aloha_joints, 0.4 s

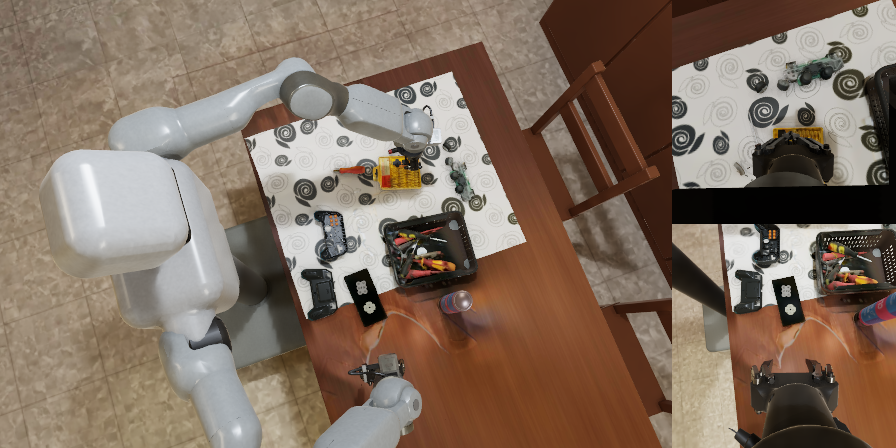R joints 95 33 -166 109 48 -7 -40, 342 -384 121, 3 20 -98, 99 -15 0, 70. L joints -31 -86 125 -44 -147 42 -2, 660 126 16, 19 -6 -98, -28 -96 0, 8. Camera 258 -273 1454, 7 21 -98, 95 -33 0
[-0.542, -1.501, 2.186, -0.772, -2.568, 0.726, -0.035, 0.08, 1.649, 0.572, -2.894, 1.904, 0.835, -0.121, -0.698, 0.78]

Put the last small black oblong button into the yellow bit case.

[-0.541, -1.501, 2.186, -0.772, -2.568, 0.726, -0.035, 0.25, 1.649, 0.572, -2.894, 1.904, 0.835, -0.121, -0.698, 0.79]
